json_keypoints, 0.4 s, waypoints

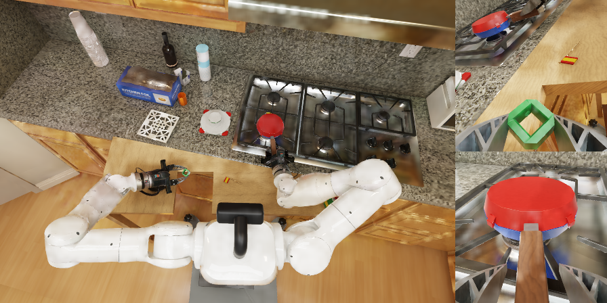R 470 -167 50, 91 7 -41, 8 -100 0, 46. L 334 237 56, 37 -84 -39, -91 -25 -32, 34. Camera -111 20 1102, 47 3 -88, 3 -100 -1
{"right": {"points": [360.5, -175.2, 99.6, 467.1, -133.9, 50.4, 472.2, -199.5, 50.5]}, "left": {"points": [289.8, 338.4, 103.0, 309.3, 230.6, 47.2, 358.2, 243.9, 64.4]}}

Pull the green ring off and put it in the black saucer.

{"right": {"points": [360.5, -175.2, 99.4, 467.0, -133.7, 50.2, 472.2, -199.9, 50.3]}, "left": {"points": [284.1, 432.4, 97.3, 313.2, 332.7, 36.4, 332.1, 338.8, 38.6]}}
